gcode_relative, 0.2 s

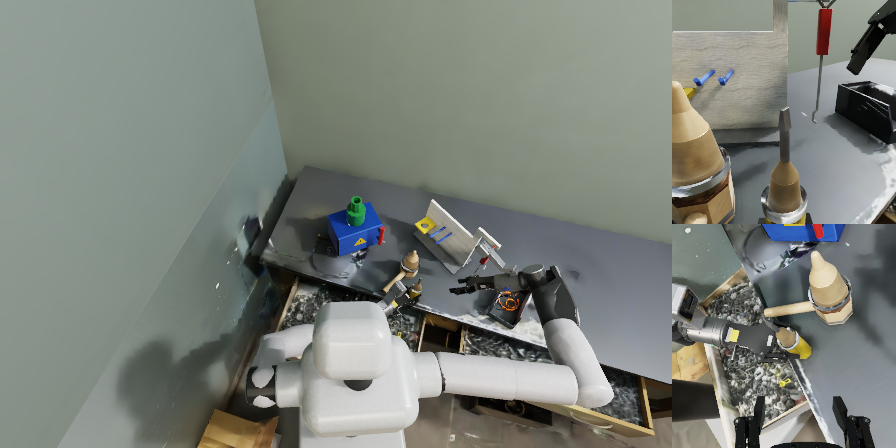R 320 -391 192, 26 66 -71, 61 -68 -41, 64. L 365 -269 46, 47 -82 -31, -87 -50 0, 35. Camera -161 42 1340, 56 -2 -83, -6 -100 -2

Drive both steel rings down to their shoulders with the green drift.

T1 G91 G1 X-0.5 Y0.3 Z-0.6 A0.0 B0.0 C0.0 S65.5
T2 G91 G1 X0.0 Y0.0 Z0.0 A0.0 B0.0 C0.0 S0.0
